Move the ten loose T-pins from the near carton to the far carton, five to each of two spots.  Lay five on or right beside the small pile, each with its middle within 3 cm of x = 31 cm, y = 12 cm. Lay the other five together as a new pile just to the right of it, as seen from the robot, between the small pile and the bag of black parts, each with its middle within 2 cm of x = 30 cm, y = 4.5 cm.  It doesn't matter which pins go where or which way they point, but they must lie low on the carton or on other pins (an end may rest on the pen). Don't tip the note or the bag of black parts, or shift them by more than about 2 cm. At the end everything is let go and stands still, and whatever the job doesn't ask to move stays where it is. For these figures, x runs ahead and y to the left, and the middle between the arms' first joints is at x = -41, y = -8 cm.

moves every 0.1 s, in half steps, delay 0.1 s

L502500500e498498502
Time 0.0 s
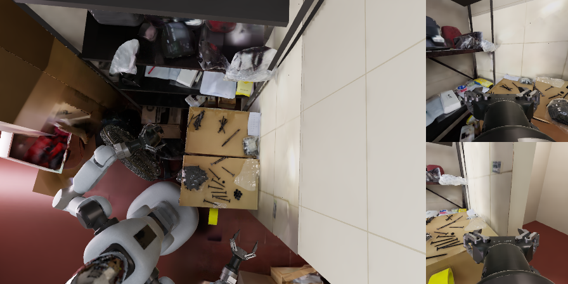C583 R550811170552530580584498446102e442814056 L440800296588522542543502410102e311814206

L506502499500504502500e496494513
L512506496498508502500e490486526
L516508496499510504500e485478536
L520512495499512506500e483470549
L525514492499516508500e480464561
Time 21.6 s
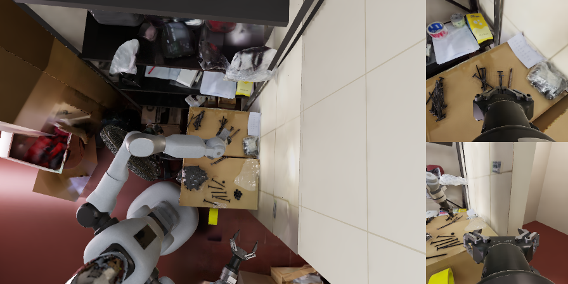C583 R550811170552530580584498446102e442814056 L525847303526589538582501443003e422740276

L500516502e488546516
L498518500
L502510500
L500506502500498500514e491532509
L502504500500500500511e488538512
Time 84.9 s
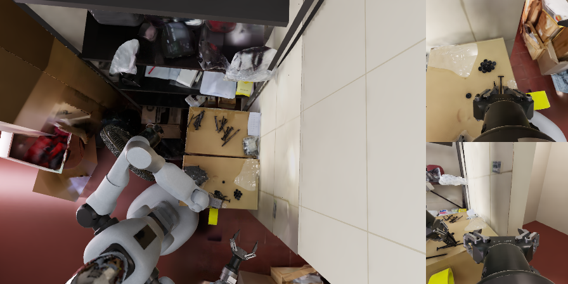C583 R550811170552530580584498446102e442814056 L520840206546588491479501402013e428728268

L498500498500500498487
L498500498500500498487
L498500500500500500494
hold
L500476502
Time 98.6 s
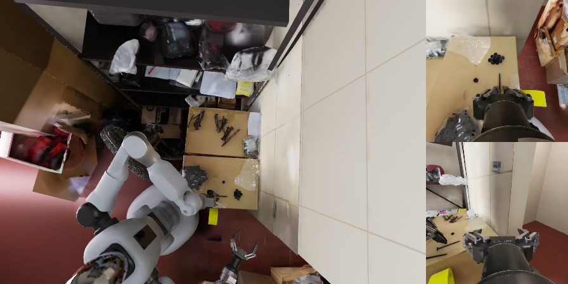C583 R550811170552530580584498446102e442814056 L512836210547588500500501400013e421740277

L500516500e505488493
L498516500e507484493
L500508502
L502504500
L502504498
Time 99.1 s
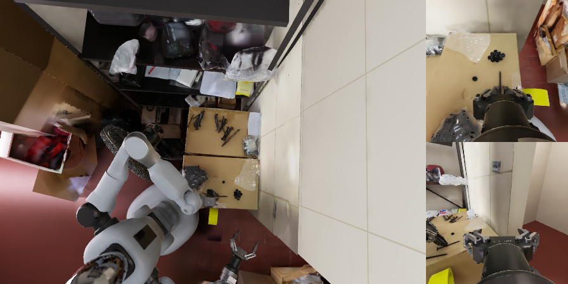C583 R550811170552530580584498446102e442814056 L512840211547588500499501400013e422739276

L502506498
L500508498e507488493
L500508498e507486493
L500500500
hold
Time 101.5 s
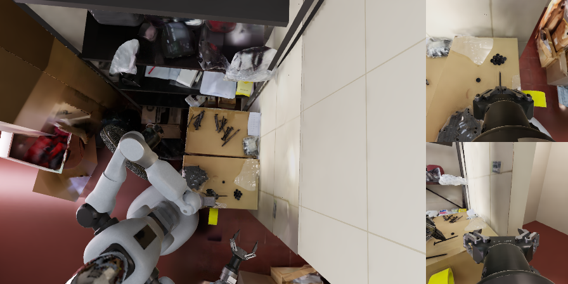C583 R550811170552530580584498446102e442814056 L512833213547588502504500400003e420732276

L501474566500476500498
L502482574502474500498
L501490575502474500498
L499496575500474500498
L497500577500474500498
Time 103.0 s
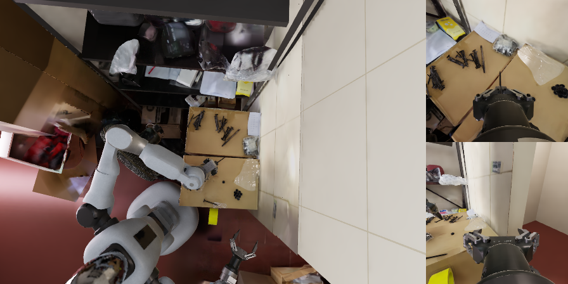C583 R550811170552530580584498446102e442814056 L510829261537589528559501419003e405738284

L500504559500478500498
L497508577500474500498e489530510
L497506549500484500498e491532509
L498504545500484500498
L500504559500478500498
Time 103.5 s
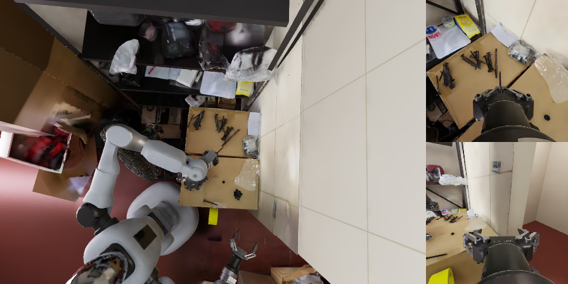C583 R550811170552530580584498446102e442814056 L509830274533588533571501430003e403742286

L499508577500472500498
L499506547500484500498
L497506547500484500498e498520502
L495508561500478500498e502524502
L495508577500472500498
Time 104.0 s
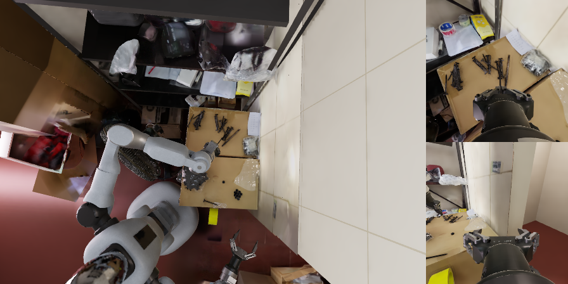C583 R550811170552530580584498446102e442814056 L509832288526588539582500443003e403745286

L499504547500484500498
L500506544498484500498
L498510559498478500498
L497510577500472500498
L499506547500484502498
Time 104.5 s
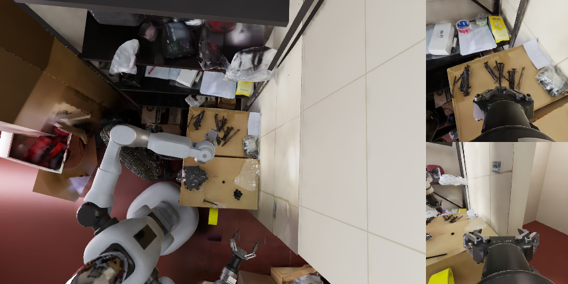C583 R550811170552530580584498446102e442814056 L508833303519589543591500460003e405748286

L498514545500484502498
L496522557500478500498e518526495
L491528568500474500498e520530495
L496516543500482500498
L501522520500486500498
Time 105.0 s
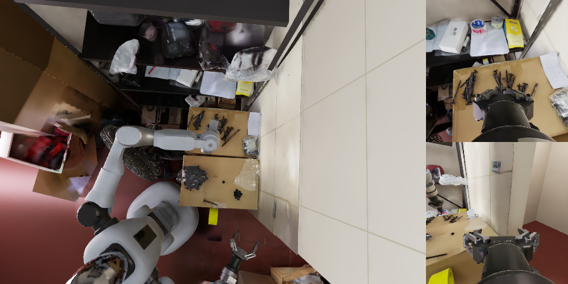C583 R550811170552530580584498446102e442814056 L507838316511588545597501476003e409752285

L501534510498486500498
L497540508498486502498
L497530510500488500498
L497520507500492500498
L496518503
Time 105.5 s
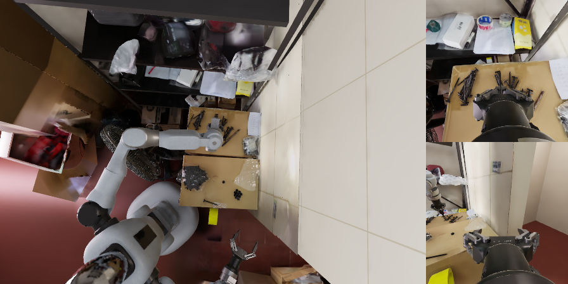C583 R550811170552530580584498446102e442814056 L507844319506589546599500487003e413756283

L500516500
L500518500
L500518500
L498518500
L498514500
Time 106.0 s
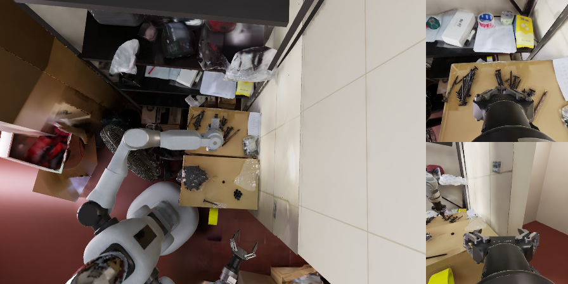C583 R550811170552530580584498446102e442814056 L507848319506589546599500488003e414757283

L498508500500500502514
L500506500500500500511
L500506500500500500508
L498504500
hold
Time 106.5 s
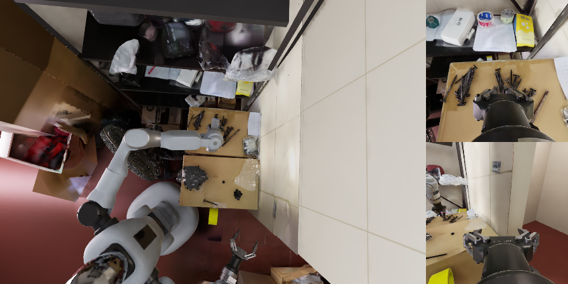C583 R550811170552530580584498446102e442814056 L507849319505589546599500487013e413758283

hold
L498478498500510500500
L499454494500520500500
L501434465500530500500
L502434431500538500500
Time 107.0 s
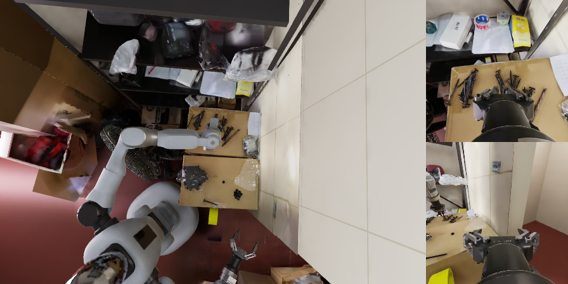C583 R550811170552530580584498446102e442814056 L506844319509589545598501479013e410755284

L500452417500538500500
L499466419500534498500
L498478430500528500500
L498480430500526500500
L498482426500528500500
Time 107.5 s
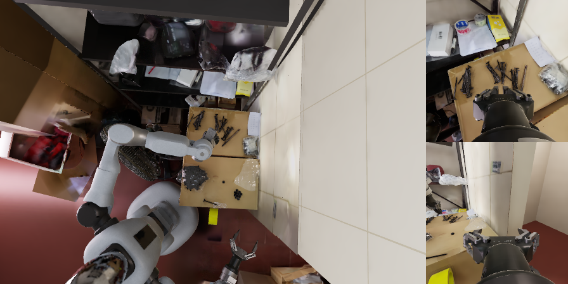C583 R550811170552530580584498446102e442814056 L506834301521589541588501452013e401749287

L496484432500528500500
L498486430500528498500
L498486428500528498500
L498488430500526500500
L498486430500528500500
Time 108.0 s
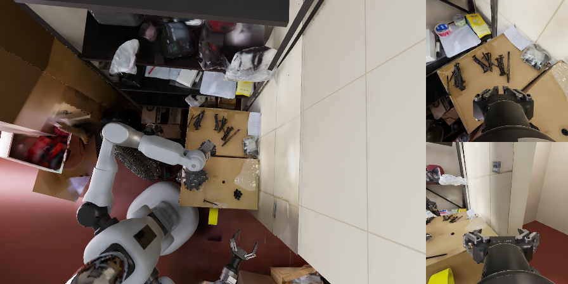C583 R550811170552530580584498446102e442814056 L505832284530589535574501433013e397747288

L496488426500530500500
L496488432500526498500
L498488430500526498500
L496488428500528500500
L496490430500526500500
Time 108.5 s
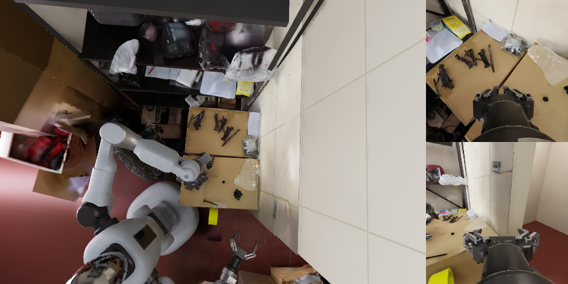C583 R550811170552530580584498446102e442814056 L504830266538589526556501417013e395746288

L498490430500526498500
L498490426500530498500
L496490430500528500500
L496490430500526500500e513474494
L498490428500528500500e515470492
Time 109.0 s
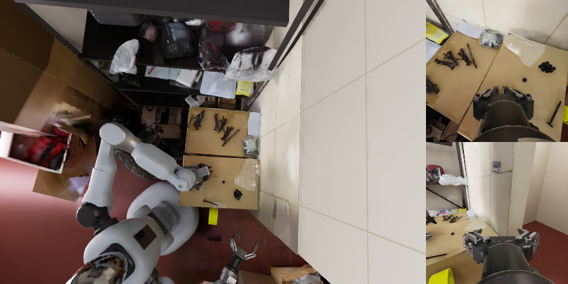C583 R550811170552530580584498446102e442814056 L503828248543589516535500406013e396744288

L493494434502526500500
L493498434502526500500
L494498426500530500500
L494496430500528500500e520466487
L494496432500526500500e524456482
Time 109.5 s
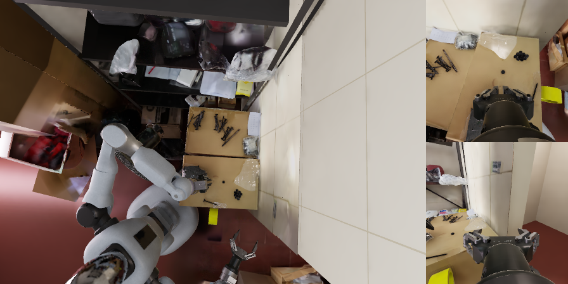C583 R550811170552530580584498446102e442814056 L502827230546589505511500401013e401740286

L494500432502526500500
L493502436500526500500
L491510437500526500500e528470482
L494514440500524500500e533462477
L493514450502520502500
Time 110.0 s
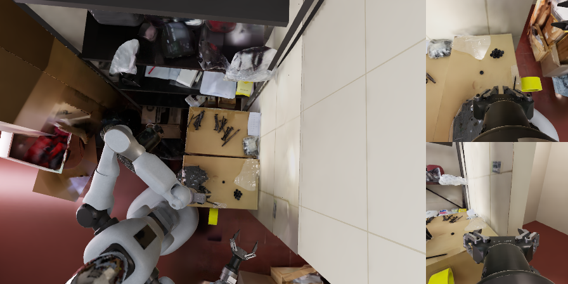C583 R550811170552530580584498446102e442814056 L501828213546588494488500401013e407733282

L497512464502516500500
L498514472500514500500
L495518479500510502500e519466479
L496518484500508502500e519452475
L499512494502506500500
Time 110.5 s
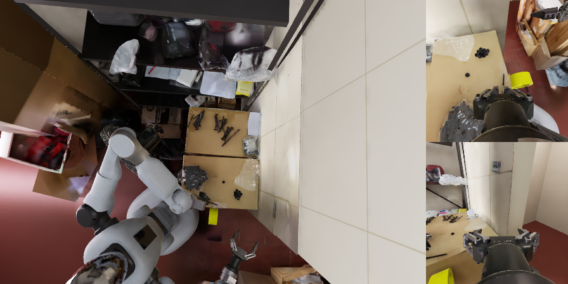C583 R550811170552530580584498446102e442814056 L499832204545589489475500403013e413729278

L501512496502506500500
L501510490500506500500e512476484
L499512490500506500500e513468480
L499510496
L500506498
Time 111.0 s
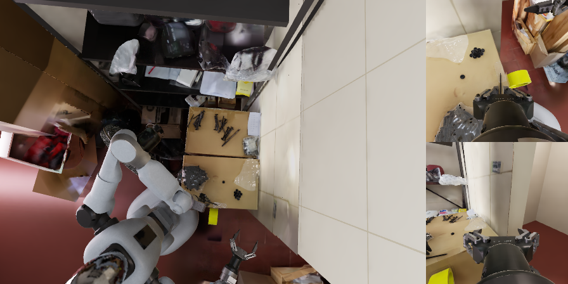C583 R550811170552530580584498446102e442814056 L499835202545588487471501404013e416723275

hold
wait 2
L500508500500502500500
L498512498
L498516498e510490488
L500516498e512486486
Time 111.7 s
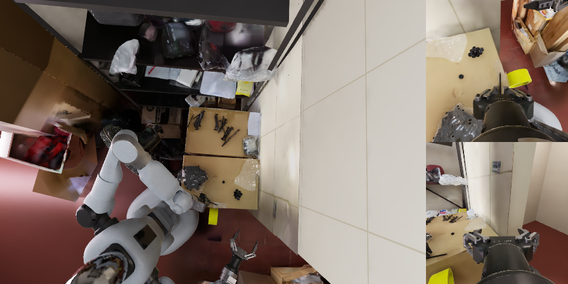C583 R550811170552530580584498446102e442814056 L499837202545588486470501405013e417723274

L500514502
L500506502
L500506500
L500506500
L500508500e507492493
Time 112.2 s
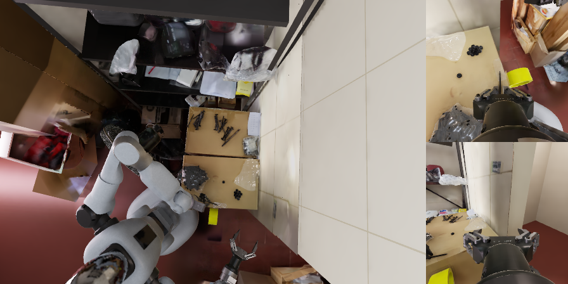C583 R550811170552530580584498446102e442814056 L499839202545588487469501405013e418722272

L500508500e507492491
L500508502
L500500500
L500500500
hold
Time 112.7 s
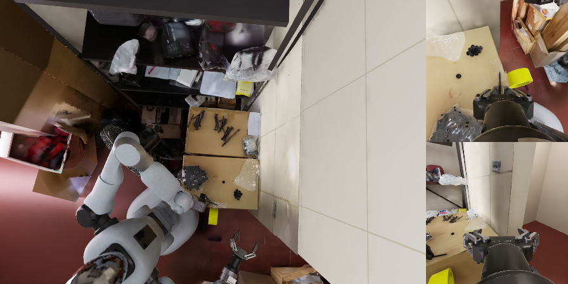C583 R550811170552530580584498446102e442814056 L500840201545588486470501405013e419721271

hold
L498500500500500500487
L498500500500500500487
L500498500500500500494
hold
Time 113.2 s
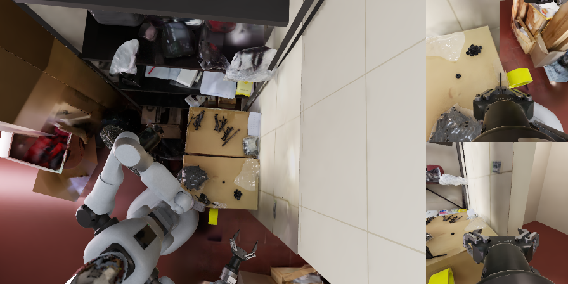C583 R550811170552530580584498446102e442814056 L500840201545588486469501405003e419721271

L500474502
L500450502
L504460497
L501486496
L499500496
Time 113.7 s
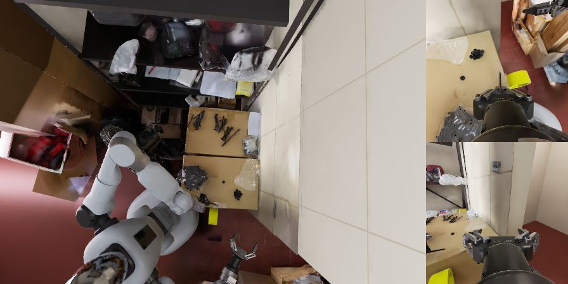C583 R550811170552530580584498446102e442814056 L500834202545588487470501405003e416717271

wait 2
L502482516500490500498
L503464534500480500498
L510462555500476498498
L509474565500474498498
L509482565502474498498e473472496
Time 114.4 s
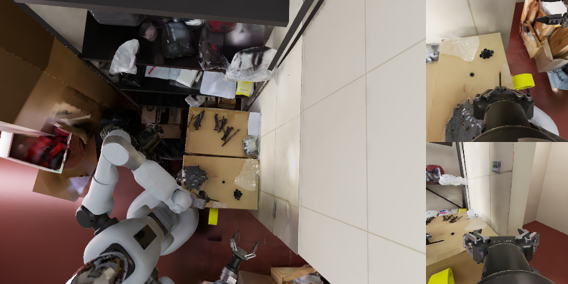C583 R550811170552530580584498446102e442814056 L500829209546588492483500401003e411714272

L510490567502474498498e479474493
L509496576502474500498
L506498574502474500498
L510498573502472500498
L508500574500472500498
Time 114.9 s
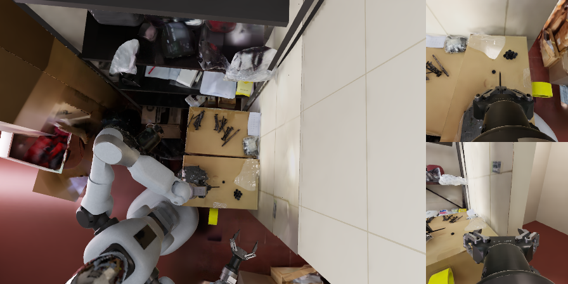C583 R550811170552530580584498446102e442814056 L502827226547588503506501400003e406711273

L510500573500474500498
L508502574502474500498
L509504576502472498498
L506504572500474500498e487528520
L506506570500474500498e489534524
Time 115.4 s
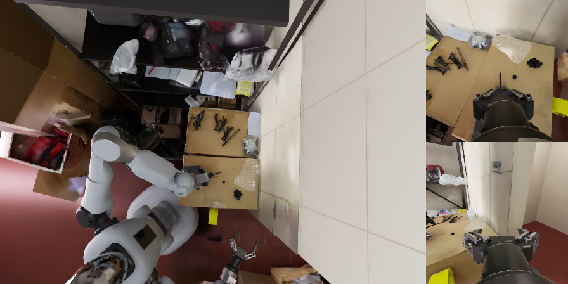C583 R550811170552530580584498446102e442814056 L503827244545588514529501404003e403713275

L510504571500472498498
L510504567500474500498
L508506572500472500498
L507508578502470500498e495538521
L504508572502474500498e493548523
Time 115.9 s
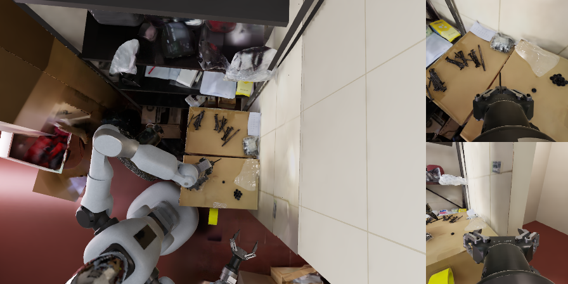C583 R550811170552530580584498446102e442814056 L505829261540588524551501414003e401718278

L508506568500474500498
L510502571500472500498
L510504569500474498498e500540516
L508506572500474500498e497552519
L506508574500470500498
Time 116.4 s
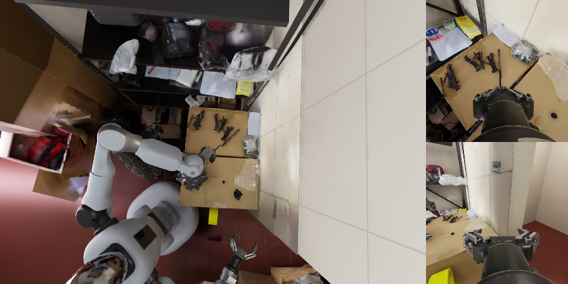C583 R550811170552530580584498446102e442814056 L506830279533588533570501428003e401727282

L510502569500472498498
L508504570500474500498e507542509
L506506574502472500498e508552511
L506508570500474498498
L508508570500474500498
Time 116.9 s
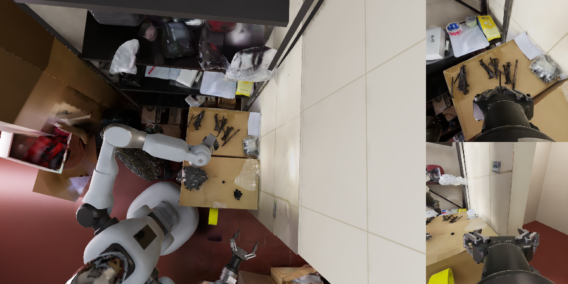C583 R550811170552530580584498446102e442814056 L507832296524588540585501447003e403737285

L508508574500470500498e520544501
L506508570502472500498e517552504
L504516570500472500498
L506520570500472500498
L505522566500472500498
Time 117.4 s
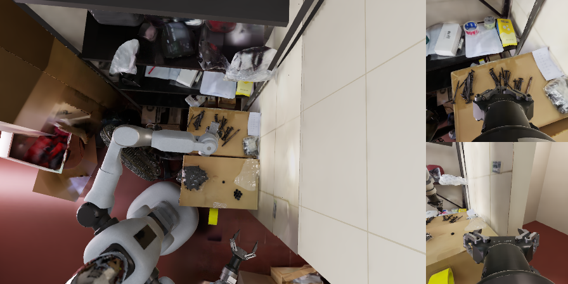C583 R550811170552530580584498446102e442814056 L509835313514589544595501468003e408746284

L500530544500476500498e523546495
L499534522502482500498e516550496
L499538506500486500498
L501528504500488500498
L499514506500492500498
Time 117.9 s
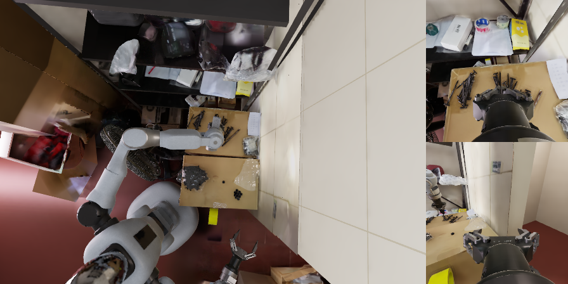C583 R550811170552530580584498446102e442814056 L509843320507588546599501484003e414755282

L499512504
L500514502
L500518500e500520500
L498516502e498520500
L498516500
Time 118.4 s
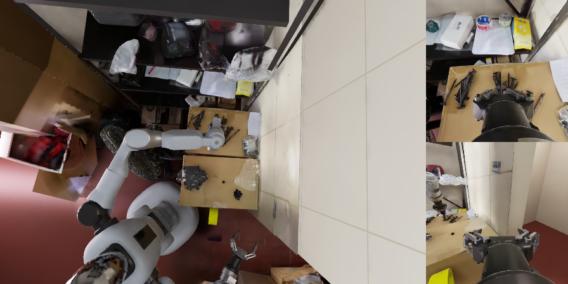C583 R550811170552530580584498446102e442814056 L509846321506588546599501486003e415757282

L498508502
L500506502500500500514
L500504502500500500508
L500504502500500500505
hold
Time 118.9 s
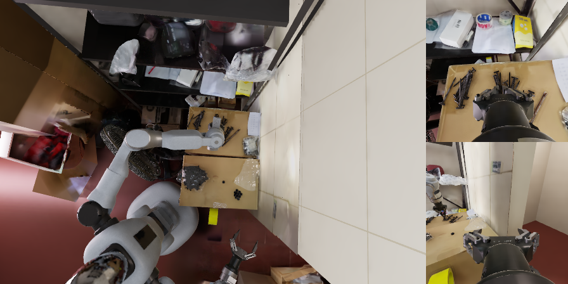C583 R550811170552530580584498446102e442814056 L509848321505589546599501487011e415759282

hold
hold
L500472498
L500444498
L500418470502500498540
L494412440502500498540
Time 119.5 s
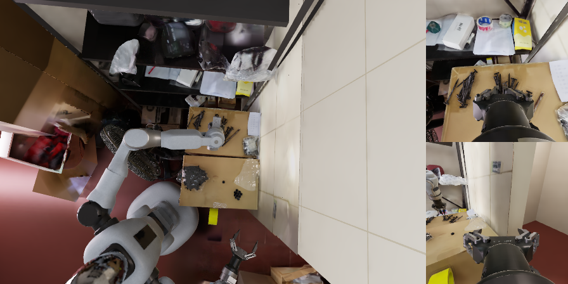C583 R550811170552530580584498446102e442814056 L508842320505588546599501487017e414756282

L493432420500502500529
L493448424500502500510
L494476456
L500490486
hold
